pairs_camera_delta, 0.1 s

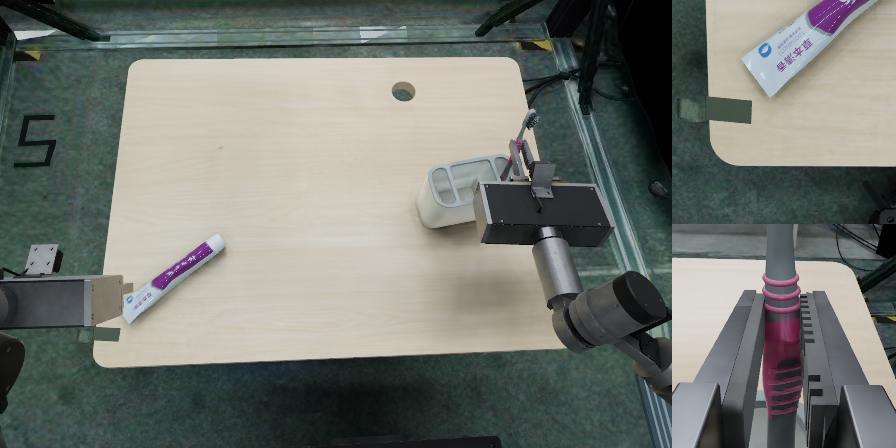R 281 -117 734, 4 -76 64, 100 3 -3, 11. L -311 81 595, -7 5 100, 100 -2 7, 92. Camera 807, 4 -35 -93

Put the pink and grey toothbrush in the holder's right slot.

R: position x=+0 y=+7 z=+10 rotation rx=-0.2 ry=-0.3 rz=-0.2 grip=-11 | L: position x=-2 y=-1 z=-1 rotation rx=+0.0 ry=-0.1 rz=-0.1
